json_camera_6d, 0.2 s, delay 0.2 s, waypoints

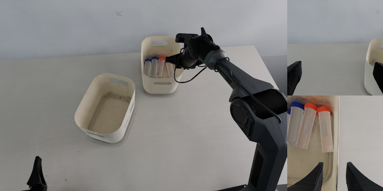R 163 -128 769, -3 10 99, 100 3 3, 31. L -316 174 448, -14 -78 61, 99 -8 12, 99. Camera 733, 0 -52 -85
{"right": {"position": [0.163, -0.128, 0.769], "rotation": [0.027, -0.994, 0.105, 0.999, 0.030, 0.026], "gripper": 0.031}, "left": {"position": [-0.316, 0.174, 0.448], "rotation": [0.047, -0.623, -0.781, 0.990, -0.077, 0.121], "gripper": 0.099}}

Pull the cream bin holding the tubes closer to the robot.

{"right": {"position": [0.163, -0.130, 0.772], "rotation": [0.032, -0.994, 0.100, 0.999, 0.036, 0.038], "gripper": 0.000}, "left": {"position": [-0.316, 0.174, 0.448], "rotation": [0.047, -0.623, -0.781, 0.990, -0.078, 0.121], "gripper": 0.099}}
